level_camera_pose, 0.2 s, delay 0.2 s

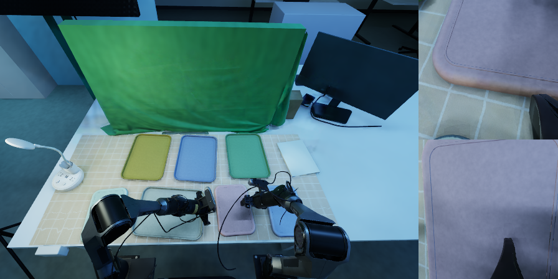R 202 835 291, -38 91 19, 92 37 7, 58. L 35 838 270, 65 73 20, 28 2 -96, 0. Camera 870, 2 78 63, 100 -2 0
R550709323462591519592537507058 L509709317565573520528502404000

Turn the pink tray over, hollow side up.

R551712322465593514594534505057 L507714317561577519528501404000
